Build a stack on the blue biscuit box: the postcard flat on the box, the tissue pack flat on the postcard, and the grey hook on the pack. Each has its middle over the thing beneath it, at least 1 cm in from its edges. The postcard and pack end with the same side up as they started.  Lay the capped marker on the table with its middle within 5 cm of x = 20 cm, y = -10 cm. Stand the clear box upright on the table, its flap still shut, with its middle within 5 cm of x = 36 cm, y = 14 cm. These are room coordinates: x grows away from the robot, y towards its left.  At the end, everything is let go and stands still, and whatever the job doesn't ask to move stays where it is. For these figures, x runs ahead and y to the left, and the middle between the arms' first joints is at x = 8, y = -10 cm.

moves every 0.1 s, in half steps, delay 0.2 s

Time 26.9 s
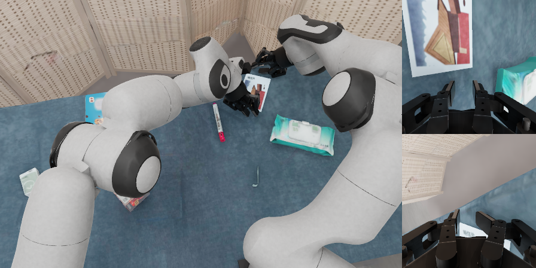C564 R552748438439577520573564476028e584634328 L545747390553583481578444472028e456644309

R499502504 L500504498
R504502501 L494502501
R511502496 L487500506
R513504488 L486498511
R516504483 L482498519
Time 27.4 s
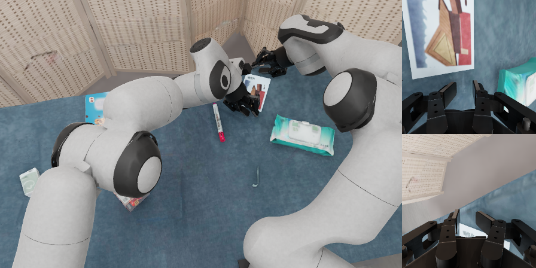C564 R553748439439576520573564476028e585635328 L545748390553583481578444472028e457645309

R511504474 L484496528
R507506465 L490496533
R504508458 L491496533
R501508453 L496496530
R501510453 L496496522
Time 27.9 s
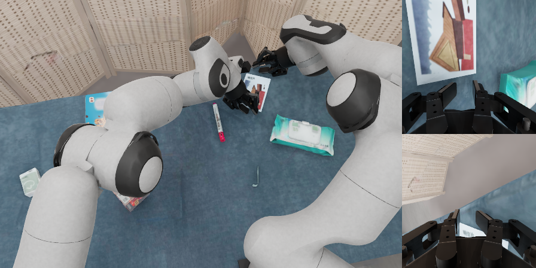C564 R553747439438575521572566477028e586635327 L545748393553583482578444472028e457647310

R501508453494500497500 L495496513
R501508453494500497500 L495496507
R501508453493500496500 L493494503
R496504456493500496500 L496488501
R492500458493500496500 L500482498
